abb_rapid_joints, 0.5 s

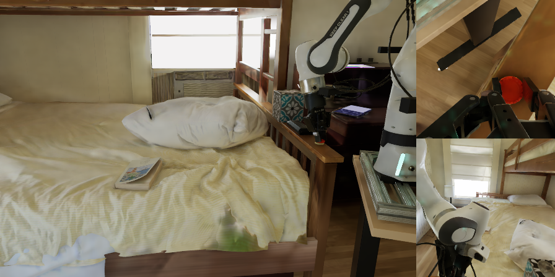R joints -17 -17 0 -168 8 135 13, 244 -54 211, -24 18 -95, 59 80 1, 30. Camera 313 1199 590, 26 -91 -31, -96 -28 1
MoveAbsJ [-17.4,-17.3,0.2,-168.4,8.4,135.0,13.3], vmax, fine, tool0;
g_MoveTo 30.1;

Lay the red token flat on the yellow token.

MoveAbsJ [-17.4,-16.8,0.3,-167.8,8.4,135.0,13.6], vmax, fine, tool0;
g_MoveTo 0.5;
